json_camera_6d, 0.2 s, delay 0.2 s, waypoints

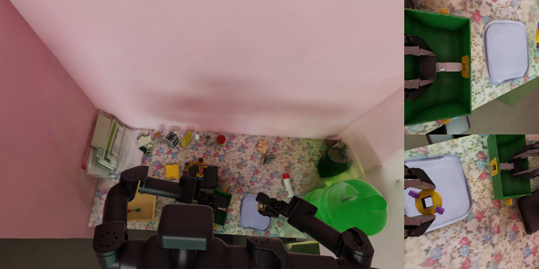R 322 385 1260, -31 22 92, 44 -83 35, 45. L 67 396 1308, 44 51 74, -33 86 -39, 40. Camera 1399, 1 -40 -92
{"right": {"position": [0.322, 0.385, 1.260], "rotation": [-0.841, -0.516, -0.163, 0.441, -0.828, 0.347], "gripper": 0.045}, "left": {"position": [0.067, 0.396, 1.308], "rotation": [0.836, 0.068, -0.544, -0.325, 0.860, -0.393], "gripper": 0.040}}

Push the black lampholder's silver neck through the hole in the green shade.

{"right": {"position": [0.328, 0.389, 1.264], "rotation": [-0.830, -0.537, -0.147, 0.464, -0.813, 0.352], "gripper": 0.000}, "left": {"position": [0.067, 0.396, 1.308], "rotation": [0.835, 0.066, -0.547, -0.326, 0.860, -0.393], "gripper": 0.000}}
